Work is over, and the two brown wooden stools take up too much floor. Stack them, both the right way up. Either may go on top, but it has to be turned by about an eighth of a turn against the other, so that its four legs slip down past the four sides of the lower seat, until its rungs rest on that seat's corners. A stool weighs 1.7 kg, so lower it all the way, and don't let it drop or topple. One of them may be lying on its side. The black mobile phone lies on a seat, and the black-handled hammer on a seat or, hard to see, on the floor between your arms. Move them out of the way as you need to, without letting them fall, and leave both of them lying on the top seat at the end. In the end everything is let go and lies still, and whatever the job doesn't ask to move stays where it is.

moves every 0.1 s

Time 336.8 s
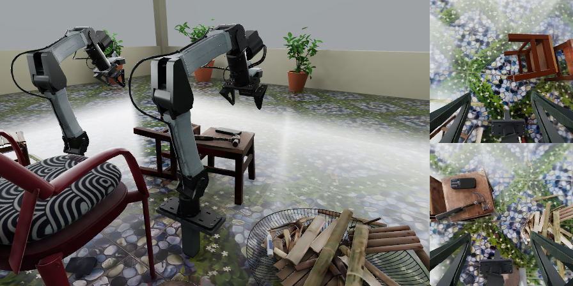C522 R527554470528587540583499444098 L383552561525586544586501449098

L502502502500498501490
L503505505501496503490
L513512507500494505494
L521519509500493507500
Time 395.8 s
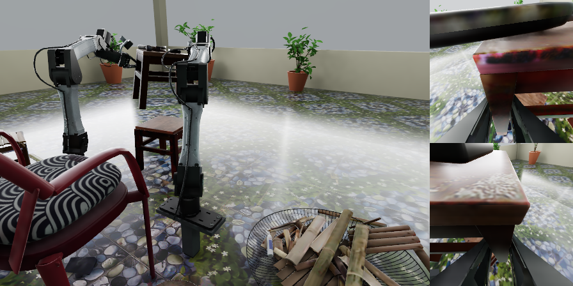C522 R472539563464539585593505537030 L404533592584537539538509408029

R498492511508503488490 L498508512
R498491511509503488490 L497507512
R498490511509503488490 L497506512
R498490511509503488490 L497506512
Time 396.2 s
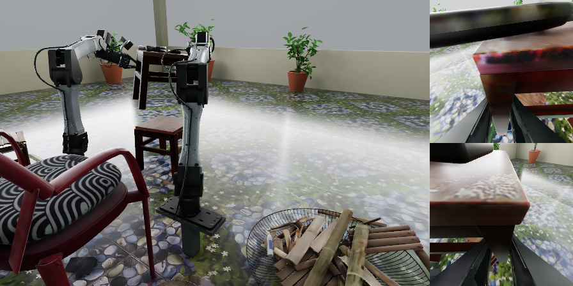C522 R471540563465540585593505536030 L404534593585537538538508408029

R499490511509503488490 L498505511
R502488509509502488490 L499502508
R504486507510502489490 L501499505
R506485505510502489490 L501497503
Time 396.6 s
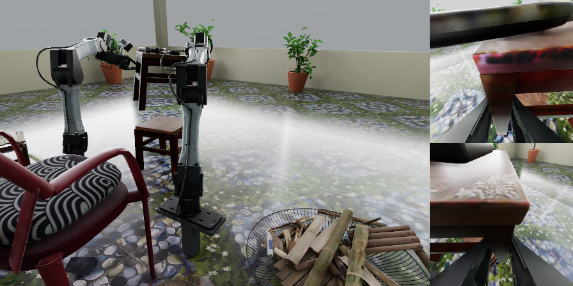C522 R470541565466540585594504535030 L403535595585537537537508407029

R507487504509502490490 L501497501
R507487504508502490490 L501498501
R506488503507501491490
R506489502507501493490 L501501499497498499490
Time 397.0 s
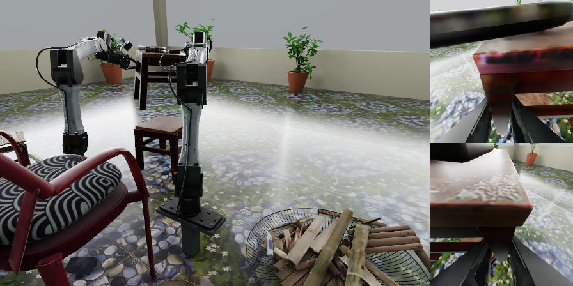C522 R470539565468539586594500535030 L403534596586534538537511408029

R505492502506501493490 L500503499496498500490
R504494502505500494490 L500505498496498500490
R503494501504500495490 L500505497495499500490
R502494501504499496490 L500506497494499500490
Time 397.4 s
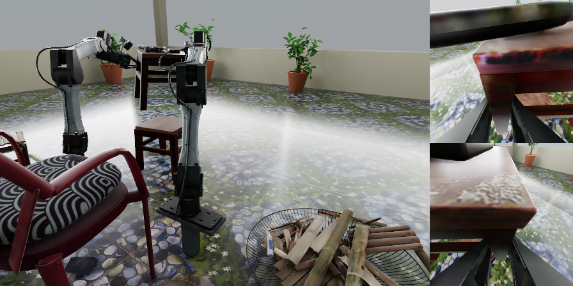C522 R471539565470539587594498534030 L403533596586534539537513408029

R501494501504499496490 L500506496494499500490
R501494501504499497490 L499506496494499500490
R501494501504499497490 L499505496494499500490
R500494501504498497490 L499505496494499500490
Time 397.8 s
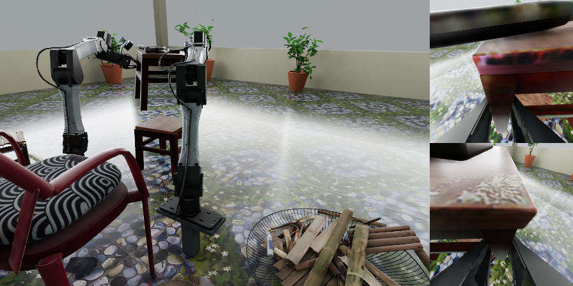C522 R471539566470539587594497534029 L404533596586534539537513408029

R500494501504499497490 L499505497495499499490
R500494501504499498490 L499503497495499499490
R500494501503499499490 L499503497495499499490
R500494501503499499490 L499502498495499499490
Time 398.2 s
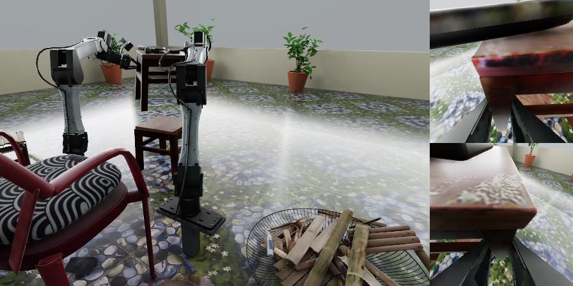C522 R471539565470539587594496534029 L403534596585536539537512408029

R500493501504499499490 L499501498496499498490
R500493501504499499490 L499500498496499498490
R500493501504499499490 L499500499497499498490
R500492502504499499490 L499499499497499498490
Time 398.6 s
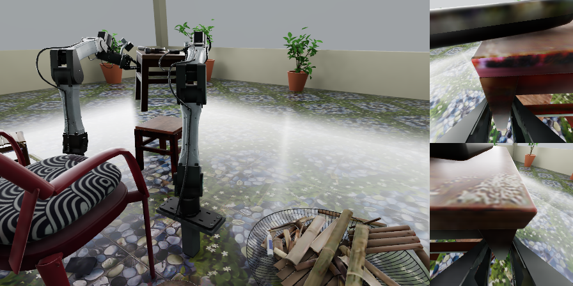C522 R471540565471539587594496534029 L404535596585536538537512408029

R500492502504499499490 L499499499497499498490
R500492502504499499490 L499499499497499498490
R500495503504499499490 L499500501500499498490
R500497503504499499490 L500501502502499499490
R500504503504499499490 L500510502502499498490
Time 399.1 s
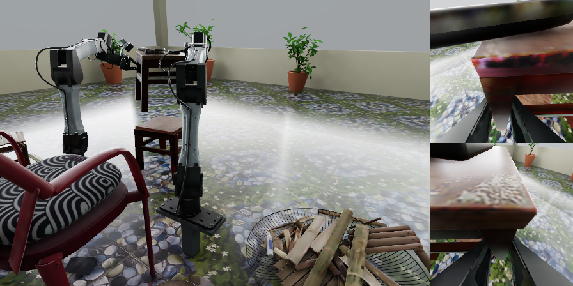C522 R471540565471540587594495534029 L404536595585536538537511408029

R499509504505499498490 L499516503502499498490
R499516504504498498490 L499524503502499497490
R499519505504498498490 L499527503502498497490
R499520506505498498490 L498528503503498497490
